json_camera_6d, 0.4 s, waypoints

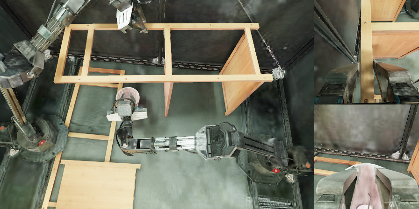R -122 -39 824, -9 -85 51, 100 -9 2, 19. L -41 -270 708, 62 30 72, 0 92 -38, 19. Camera 890, 1 -38 -93
{"right": {"position": [-0.122, -0.039, 0.824], "rotation": [-0.023, -0.515, -0.857, 0.996, -0.086, 0.024], "gripper": 0.019}, "left": {"position": [-0.041, -0.270, 0.708], "rotation": [0.782, -0.240, -0.575, 0.001, 0.923, -0.384], "gripper": 0.019}}

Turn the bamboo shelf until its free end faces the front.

{"right": {"position": [-0.107, -0.019, 0.775], "rotation": [-0.010, -0.505, -0.863, 0.982, -0.166, 0.086], "gripper": 0.020}, "left": {"position": [-0.041, -0.271, 0.708], "rotation": [0.782, -0.241, -0.575, 0.002, 0.923, -0.384], "gripper": 0.000}}
